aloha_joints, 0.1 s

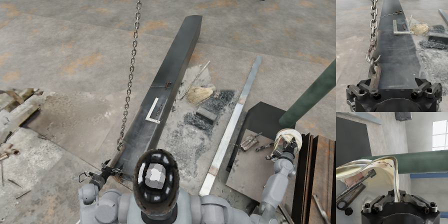R joints -64 36 57 69 -37 -6 -17, 516 -855 239, 79 -56 -24, 15 -20 97, 9. L joints 108 -82 -74 -137 -13 35 45, 303 331 156, 79 -21 -57, -25 -97 1, 97. Camera -105 -39 1382, 56 3 -82, 6 -100 0
[1.892, -1.431, -1.300, -2.385, -0.225, 0.618, 0.794, 1.00, -1.116, 0.623, 0.995, 1.208, -0.643, -0.104, -0.289, 0.09]

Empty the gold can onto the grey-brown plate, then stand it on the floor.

[1.892, -1.431, -1.300, -2.385, -0.225, 0.618, 0.794, 1.00, -1.148, 0.670, 1.018, 1.228, -0.669, -0.092, -0.189, 0.00]
